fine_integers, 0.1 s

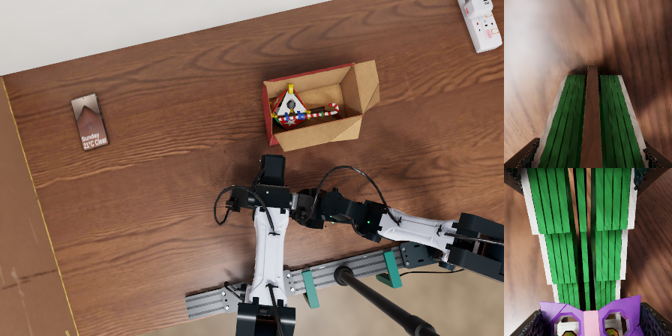R 206 112 59, 29 73 -62, 93 -36 1, 49. L 228 176 85, 0 0 -100, 94 -35 0, 46. Camera 209 220 1043, 12 -3 -99, -23 -97 0
20606,11182,5867,-20191,-13929,-9929,4854,22771,17575,8478,25763,17917,-2,4616

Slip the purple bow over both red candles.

20185,10360,3634,-20461,-14058,-9477,444,22747,17481,8591,25766,17888,19,50
